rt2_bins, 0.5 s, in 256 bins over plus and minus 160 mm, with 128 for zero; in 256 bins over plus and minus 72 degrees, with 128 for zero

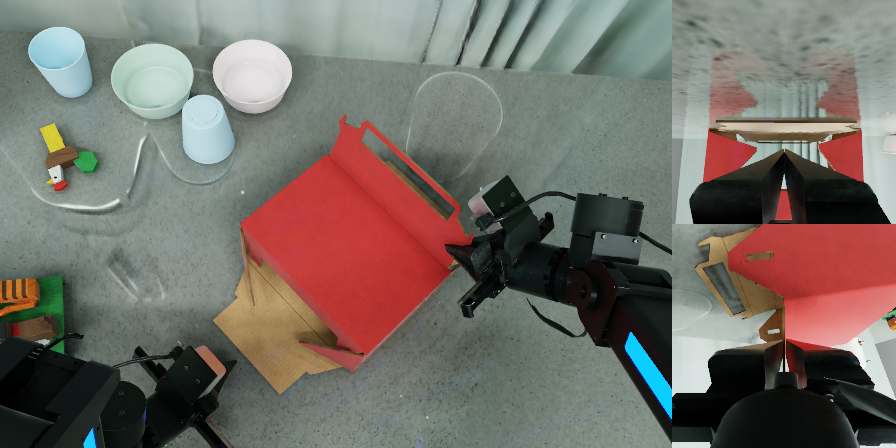R 439 -203 165, 47 59 -66, -67 72 17, 3. L 324 71 35, 61 -65 -46, 73 68 0, 0. Camera 168 6 853, 40 -9 -91, -2 -100 8

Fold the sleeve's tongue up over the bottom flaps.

0 128 128 128 128 128 128 255 129 128 118 128 128 128 255
